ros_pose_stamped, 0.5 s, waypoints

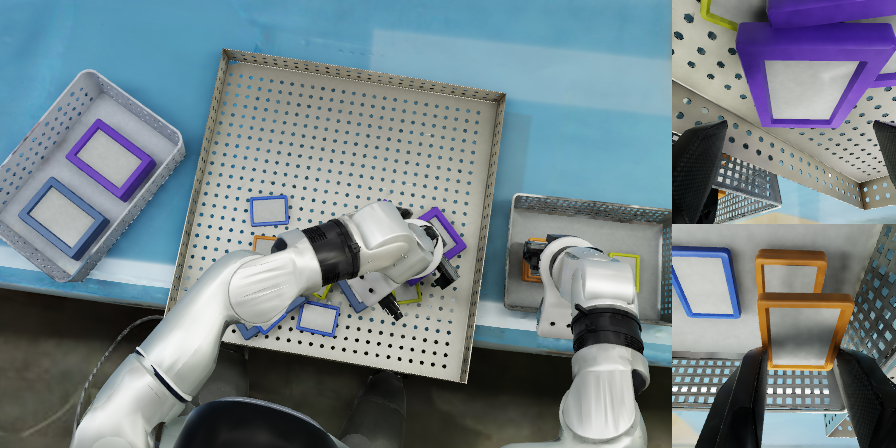R 340 -262 62, 32 5 -95, -17 98 -1, 38. L 306 -108 60, 26 -22 -94, 65 76 0, 82. Camera 135 -35 966, 19 5 -98, 25 -97 0
right_pose: {position: {x: 0.3398, y: -0.2615, z: 0.0615}, orientation: {x: -0.087, y: 0.983, z: 0.012, w: 0.161}}
right_gripper: {position: 0.0380}
left_pose: {position: {x: 0.3063, y: -0.1077, z: 0.0597}, orientation: {x: 0.338, y: 0.925, z: -0.059, w: 0.160}}
left_gripper: {position: 0.0823}

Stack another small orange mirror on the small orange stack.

right_pose: {position: {x: 0.3402, y: -0.2661, z: 0.0608}, orientation: {x: -0.082, y: 0.983, z: 0.005, w: 0.163}}
right_gripper: {position: 0.0214}
left_pose: {position: {x: 0.3096, y: -0.1062, z: 0.0612}, orientation: {x: 0.342, y: 0.923, z: -0.053, w: 0.168}}
left_gripper: {position: 0.0825}
